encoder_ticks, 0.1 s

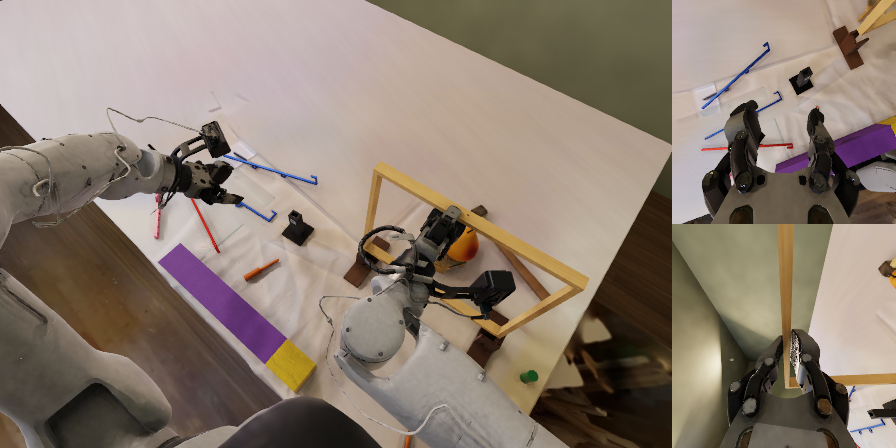R joints 30 -85 -12 -98 112 -11 -84, 533 81 374, 100 8 -4, -4 0 -100, 10. L joints -92 -56 138 -105 -18 -39 16, 382 506 211, 66 -24 -71, -35 -94 0, 62. Camera 177 17 868, 38 33 -86, 66 -75 0
2386,1078,1916,930,3322,1922,1093,10,998,1415,3617,850,1839,1599,2231,62

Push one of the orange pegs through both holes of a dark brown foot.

2391,1076,1904,929,3329,1913,1094,0,998,1415,3617,850,1839,1599,2231,63
